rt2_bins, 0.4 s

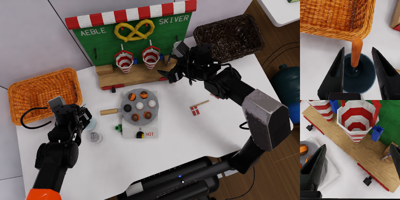R 454 -143 175, 69 55 -48, 55 -82 -15, 86. L 394 251 148, 70 10 -70, 16 -99 2, 37. Camera 158 28 845, 26 -9 -96, -33 -95 0

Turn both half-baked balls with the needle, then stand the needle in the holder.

0 128 128 128 128 128 128 16 134 129 122 128 128 128 156
